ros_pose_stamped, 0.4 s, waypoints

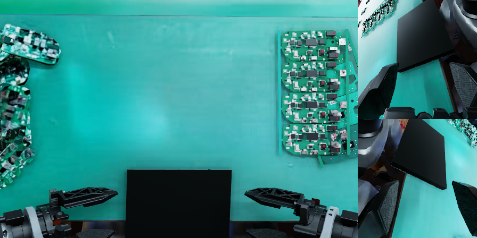R 60 -101 33, 17 88 -45, 84 11 53, 62. L 58 97 30, 16 -87 -47, -85 12 -52, 62. Camera 154 9 694, 6 -1 -100, 0 -100 1
right_pose: {position: {x: 0.0600, y: -0.1012, z: 0.0330}, orientation: {x: -0.455, y: -0.719, z: -0.489, w: 0.191}}
right_gripper: {position: 0.0624}
left_pose: {position: {x: 0.0585, y: 0.0972, z: 0.0296}, orientation: {x: 0.458, y: -0.723, z: 0.479, w: 0.194}}
left_gripper: {position: 0.0620}

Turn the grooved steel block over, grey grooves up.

right_pose: {position: {x: 0.0350, y: -0.1013, z: 0.0227}, orientation: {x: -0.359, y: -0.744, z: -0.545, w: 0.145}}
right_gripper: {position: 0.0570}
left_pose: {position: {x: 0.0357, y: 0.0972, z: 0.0190}, orientation: {x: 0.359, y: -0.751, z: 0.535, w: 0.147}}
left_gripper: {position: 0.0574}
